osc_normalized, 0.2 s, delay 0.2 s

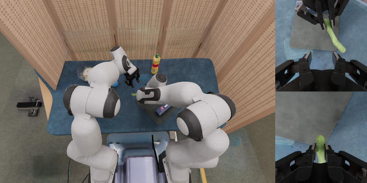R 436 -35 117, 10 23 -97, -89 45 1, 17. L 521 37 174, -21 -39 -90, -71 69 -14, 46. Camera -102 42 1176, 48 -2 -87, 0 -100 2

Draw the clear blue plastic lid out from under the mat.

[-0.012, -0.232, -0.010, 0.000, 0.002, 0.351, 1.00, 0.122, -0.102, -0.126, -0.018, -0.173, -0.423, 0.44]
